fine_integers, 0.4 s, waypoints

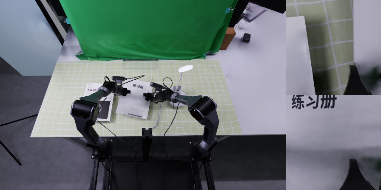R 324 13 36, 32 39 -86, -8 -90 -44, 35. L 354 192 62, 34 -18 -92, -16 -98 13, 35. Camera -166 41 983, 48 1 -88, 2 -100 0
32373,1311,3633,-26659,2056,-4090,3534,35434,19197,6228,29252,-1970,5377,3478

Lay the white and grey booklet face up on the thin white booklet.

33284,3232,6297,-25623,2003,-4871,3418,34703,17653,7242,29255,-2159,5094,3444
